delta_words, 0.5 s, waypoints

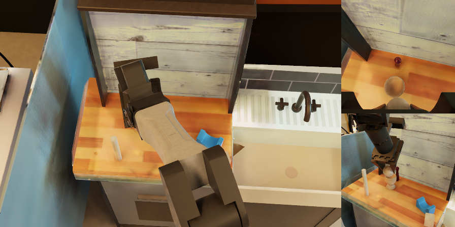R -63 912 491, -9 80 60, 99 -1 16, 39. Camera 1017, 0 88 48, 100 0 0

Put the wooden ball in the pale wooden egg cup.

R left 6 up 13 away 16 tipaway 3 cw 5 tipleft 1 close 10
